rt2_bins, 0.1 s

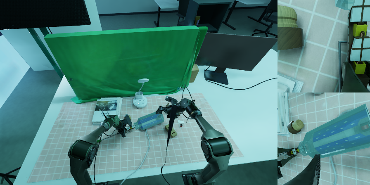R 394 -166 165, 25 48 -84, -6 -86 -51, 99. L 348 124 48, 9 -24 -97, -95 -32 -1, 22. Camera -42 31 916, 66 -4 -75, -8 -100 -2

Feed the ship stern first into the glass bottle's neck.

0 128 128 128 128 128 128 0 130 124 128 128 128 128 227
